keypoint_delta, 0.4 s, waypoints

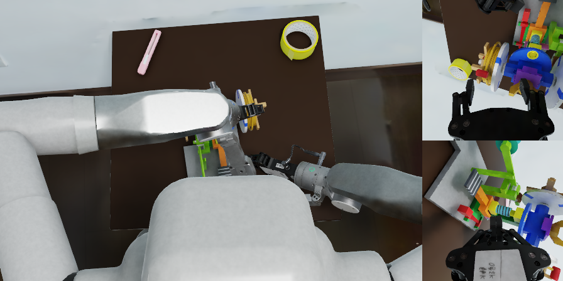R 83 1179 301, -81 46 35, -43 -89 18, 0. L 62 1054 365, 26 92 29, -93 32 -19, 65. Camera 1291, 0 96 28, 100 0 0

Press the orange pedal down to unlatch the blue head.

R446510493525536483518541485 L499493509484497507500510474
